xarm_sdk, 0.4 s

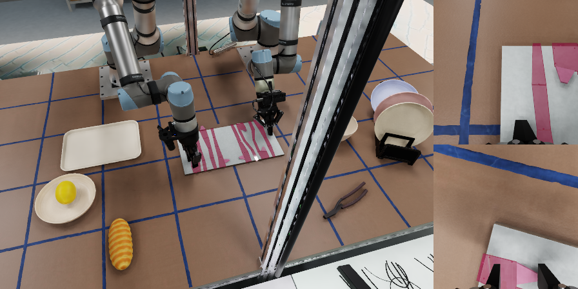R 614 -153 26, 14 4 -99, -96 -26 -14, 36. L 543 184 24, 58 0 -82, 1 -100 1, 0. Camera 1324 -241 918, -65 16 -75, 25 97 0
right.set_servo_cartesian([614.1, -153.2, 25.7, -172.0, -0.1, -74.9])
right.set_gripper_position(342)
left.set_servo_cartesian([542.7, 183.7, 24.0, 179.5, -35.3, 0.6])
left.set_gripper_position(0)

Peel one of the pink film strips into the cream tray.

right.set_servo_cartesian([619.1, -151.5, 32.3, -172.0, 0.0, -74.9])
right.set_gripper_position(340)
left.set_servo_cartesian([542.7, 183.7, 24.0, 179.6, -35.2, 0.6])
left.set_gripper_position(5)
